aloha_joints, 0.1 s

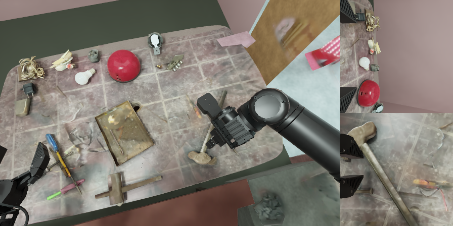R joints -82 -73 86 -100 -135 77 -47, 368 -356 77, 0 0 -100, 34 -94 0, 32. L joints 7 8 14 -156 14 69 -10, 481 228 246, 95 -16 -26, -16 -99 2, 108. Camera 275 -156 774, 33 -8 -94, -24 -97 0
[0.119, 0.132, 0.238, -2.726, 0.237, 1.210, -0.177, 1.00, -1.436, -1.269, 1.504, -1.741, -2.353, 1.344, -0.818, 0.30]

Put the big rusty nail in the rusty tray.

[0.119, 0.132, 0.238, -2.726, 0.237, 1.210, -0.177, 1.00, -1.418, -1.339, 1.459, -1.747, -2.211, 1.403, -0.668, 0.31]
